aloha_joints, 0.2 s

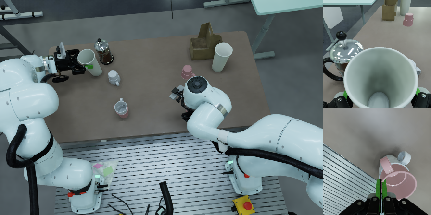R joints 31 -37 20 -159 9 122 2, 218 -161 101, 6 -7 -100, 69 -72 9, 4. L joints -12 14 28 -125 -81 96 139, 570 328 129, 25 -92 -31, -96 -27 1, 81. Camera -171 10 1131, 40 -2 -92, -10 -99 -2
[-0.202, 0.240, 0.496, -2.179, -1.420, 1.684, 2.427, 0.90, 0.542, -0.651, 0.356, -2.777, 0.164, 2.135, 0.027, 0.05]

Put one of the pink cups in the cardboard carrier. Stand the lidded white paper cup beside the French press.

[-0.200, 0.257, 0.493, -2.175, -1.425, 1.682, 2.442, 0.90, 0.542, -0.651, 0.356, -2.777, 0.164, 2.135, 0.027, 0.00]
